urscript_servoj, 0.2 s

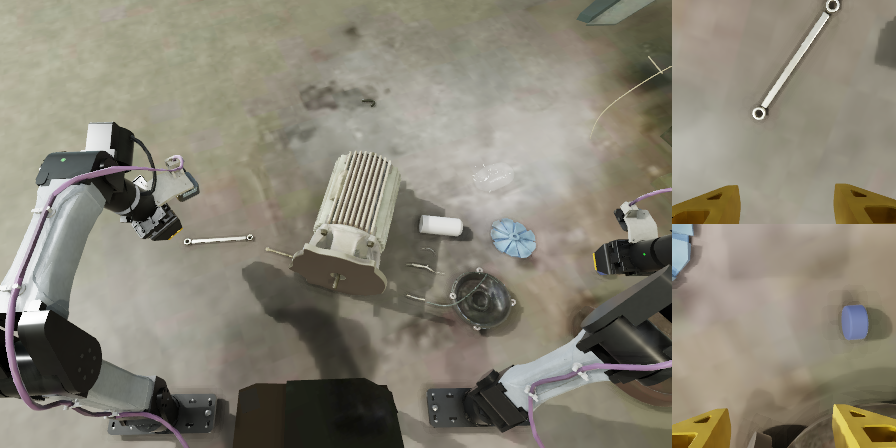R joints -53 109 91 -64 -12 -52, 262 -599 129, 25 2 -97, 0 -100 -2, 40. L joints 3 95 88 -71 10 53, 341 297 193, 21 -16 -96, -78 -62 -6, 37. Camera -26 -16 886, 45 -2 -89, -2 -100 1
servoj([-0.9189, 1.8958, 1.5811, -1.1154, -0.2090, -0.9008]) # right
rq_move(144) # right
servoj([0.0455, 1.6545, 1.5330, -1.2462, 0.1683, 0.9282]) # left
rq_move(153) # left

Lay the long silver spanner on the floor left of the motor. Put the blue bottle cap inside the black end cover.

servoj([-0.9536, 2.0087, 1.6810, -1.1197, -0.1933, -0.9589]) # right
rq_move(147) # right
servoj([0.0190, 1.7224, 1.5538, -1.2439, 0.1845, 1.0536]) # left
rq_move(157) # left
